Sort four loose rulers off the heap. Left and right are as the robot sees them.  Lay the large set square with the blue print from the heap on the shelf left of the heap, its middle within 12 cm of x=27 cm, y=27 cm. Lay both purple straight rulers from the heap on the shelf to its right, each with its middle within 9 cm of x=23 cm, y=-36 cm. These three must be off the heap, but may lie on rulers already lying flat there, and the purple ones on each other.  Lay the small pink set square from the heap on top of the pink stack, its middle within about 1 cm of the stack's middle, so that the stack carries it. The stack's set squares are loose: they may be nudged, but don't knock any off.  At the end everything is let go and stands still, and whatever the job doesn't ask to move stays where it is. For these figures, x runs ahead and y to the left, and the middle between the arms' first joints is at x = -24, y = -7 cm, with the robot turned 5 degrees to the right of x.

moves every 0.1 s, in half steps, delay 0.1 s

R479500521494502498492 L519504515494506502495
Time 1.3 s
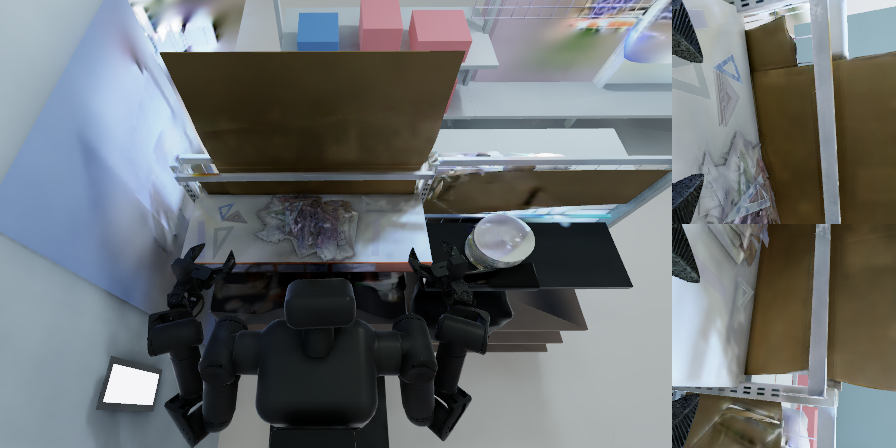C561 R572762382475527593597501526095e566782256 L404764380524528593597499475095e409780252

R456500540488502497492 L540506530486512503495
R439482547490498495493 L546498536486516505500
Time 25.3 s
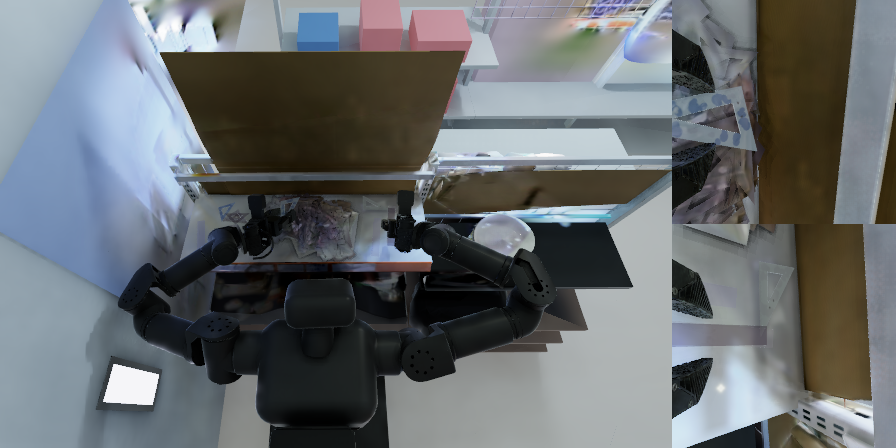C561 R552773404504579561600501493039e615706313 L453779420528557577596478482049e368739316

L437494471
L440500467498504504500
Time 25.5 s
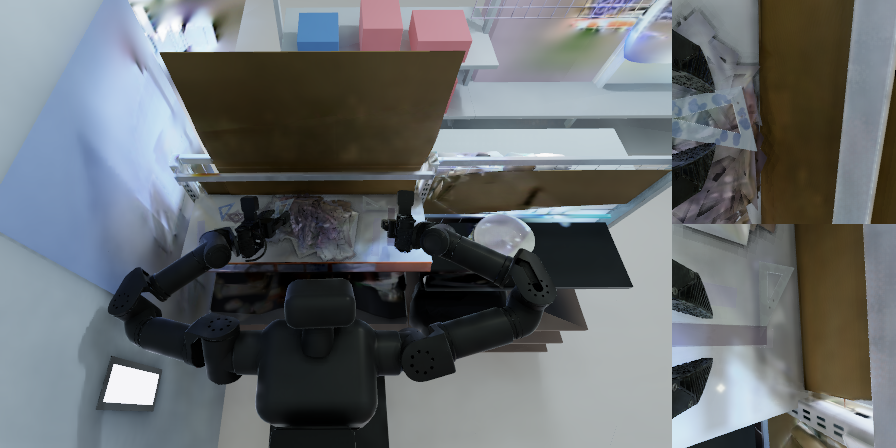C561 R552773404504579561600501493039e615706313 L447777417528557577596478482049e365735311

L436502465498508506500
L435500471500506508500
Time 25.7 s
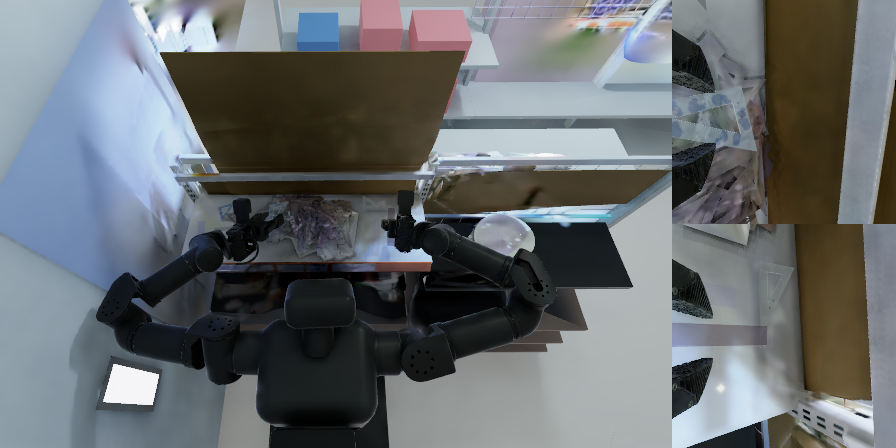C561 R552773404504579561600501493039e615706313 L441777414529558576595479480049e362730306

L438504469499510510500
L436506467499514512500
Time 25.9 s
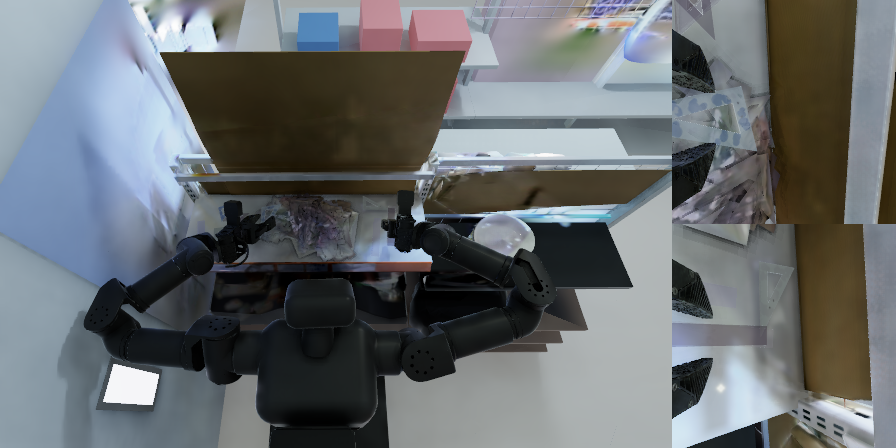C561 R552773404504579561600501493039e615706313 L435777411530558575595481476049e359724300

L433506470499512512500
L438506469497512510500
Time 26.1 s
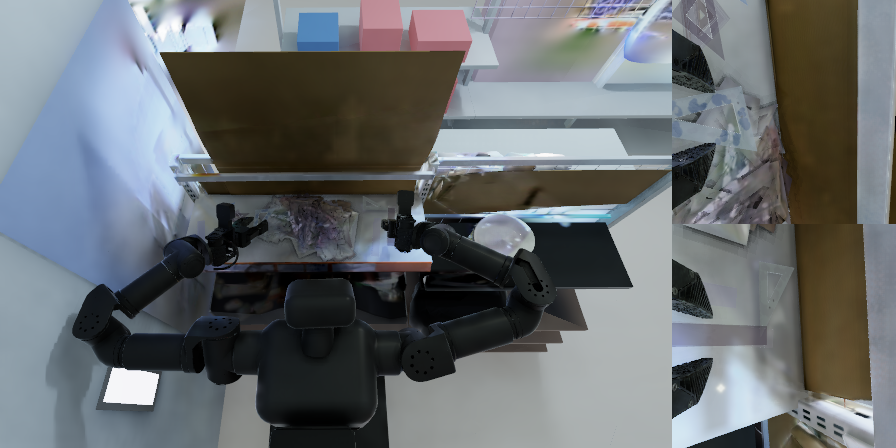C561 R552773404504579561600501493039e615706313 L429777408532559574595485471049e358718294

L434508466497514512500
L433510470497512512500
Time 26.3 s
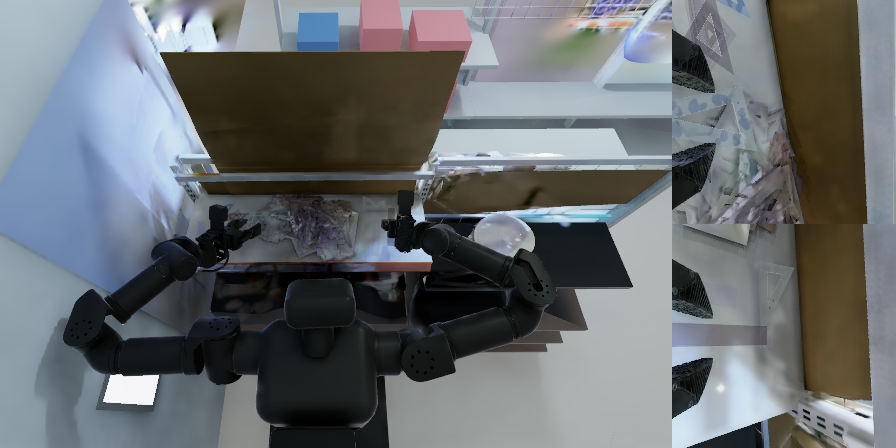C561 R552773404504579561600501493039e615706313 L423776405534561572593488465049e358713289

L436510469497512512500
L434510466499512512500e508442462
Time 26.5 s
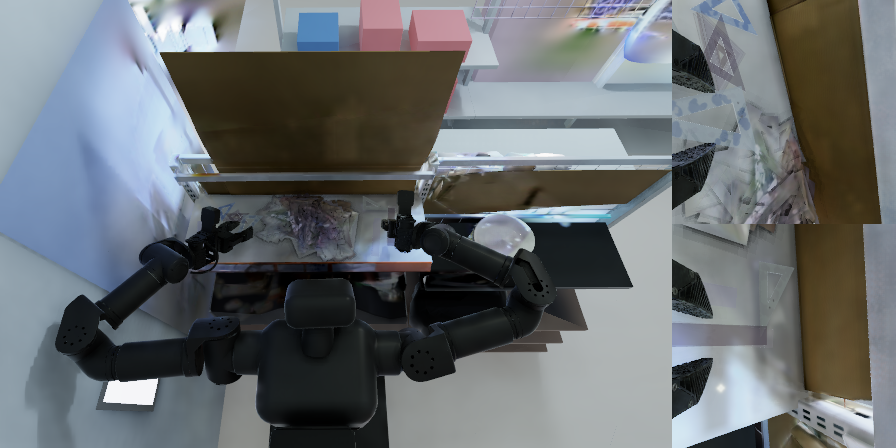C561 R552773404504579561600501493039e615706313 L417777402536562570591492460049e358708285

L433510470499510510500e510444468
L433522474497510510500
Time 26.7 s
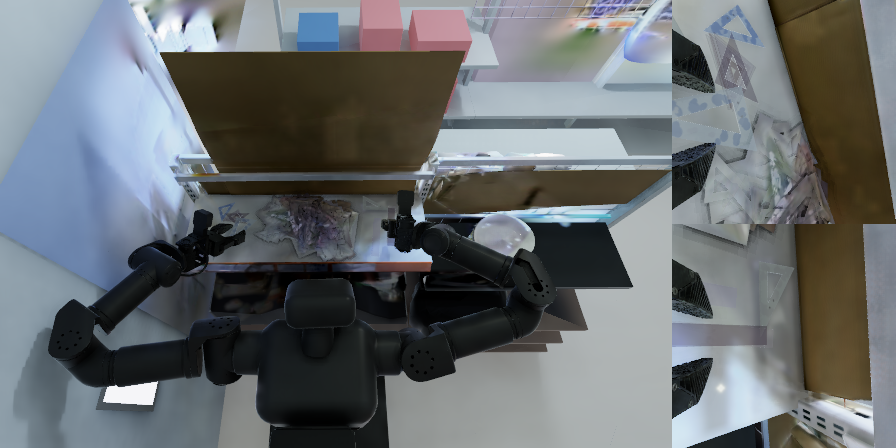C561 R552773404504579561600501493039e615706313 L411777399536563568590496456049e359703281

L435526479498506508500
L439528481498504504500
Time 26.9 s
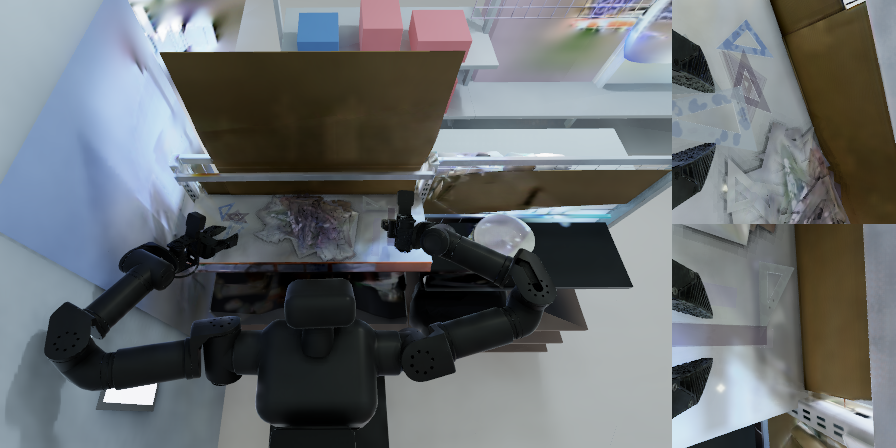C561 R552773404504579561600501493039e615706313 L404779396537565567588499452049e359700279

L463518488
L468520494
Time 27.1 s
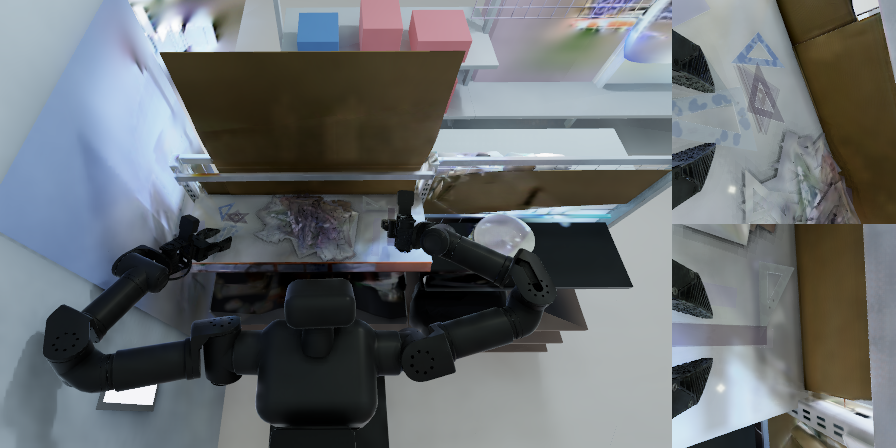C561 R552773404504579561600501493039e615706313 L399781395537565566587500451049e360698277

L474522497
L472524495
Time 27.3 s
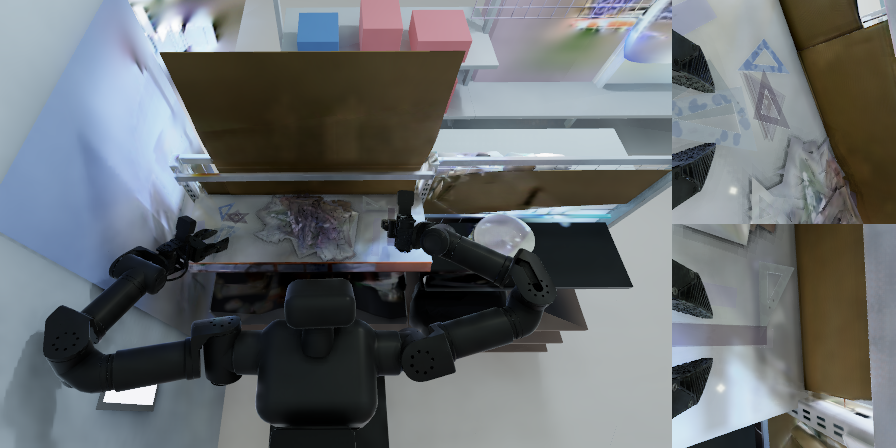C561 R552773404504579561600501493039e615706313 L396782395537565566587500451049e360698277

L478520495
L482516497
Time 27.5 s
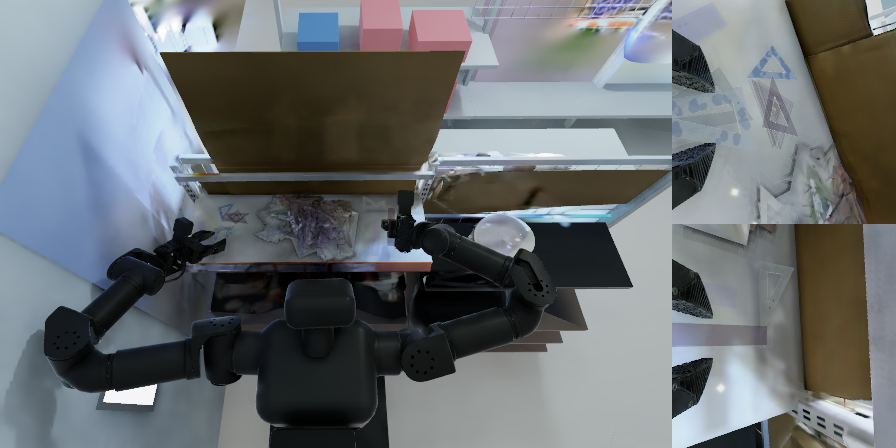C561 R552773404504579561600501493039e615706313 L394784394537565566587500451049e360699277

L486514497
L488514497
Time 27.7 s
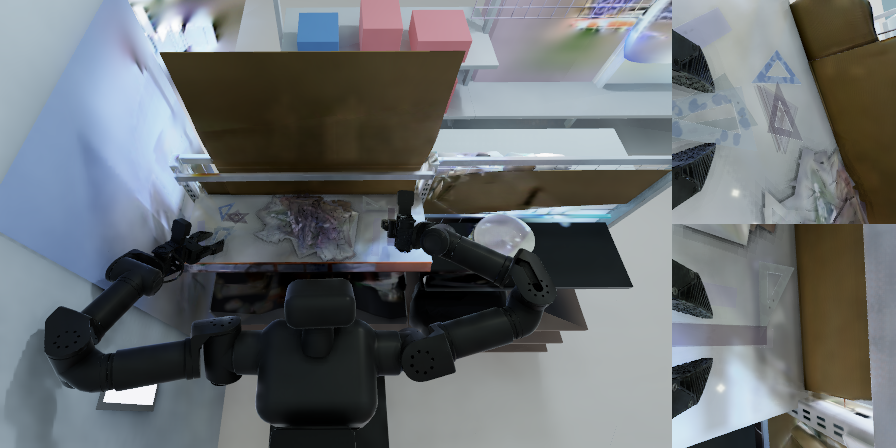C561 R552773404504579561600501493039e615706313 L392785394537565566587500451049e360699277

L488514497
L488514497
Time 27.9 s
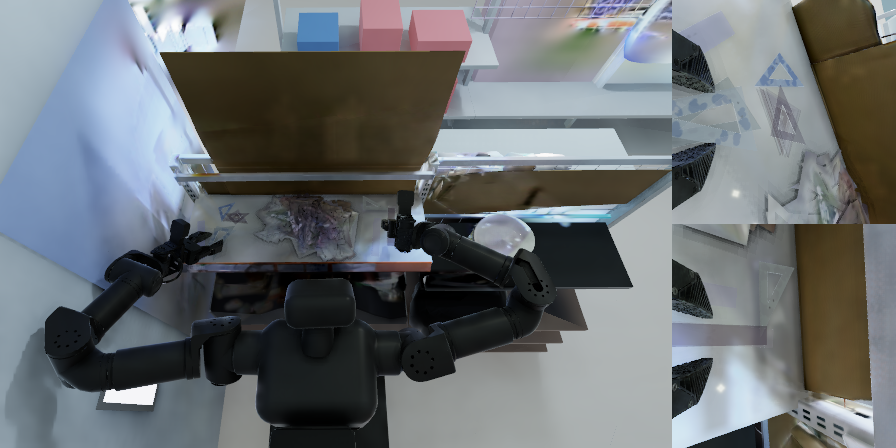C561 R552773404504579561600501493039e615706313 L391786394537565566587500451049e360699278

L490512497
L496508498
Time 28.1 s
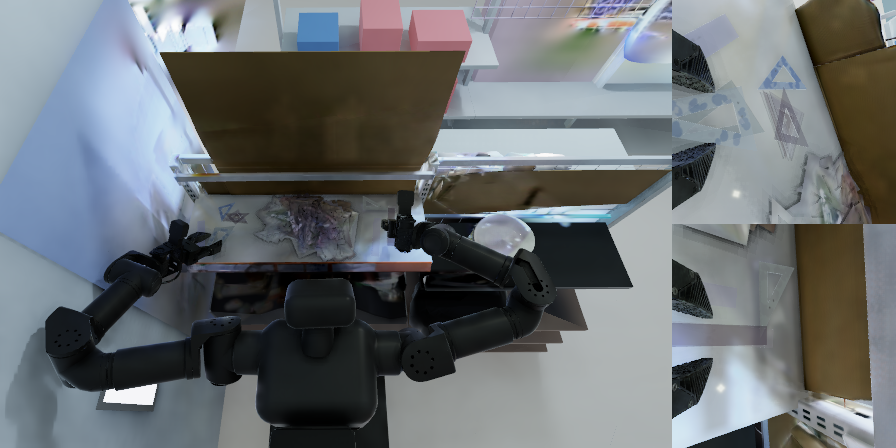C561 R552773404504579561600501493039e615706313 L390787394537565566587500451049e359699278

L500504496
L500504498
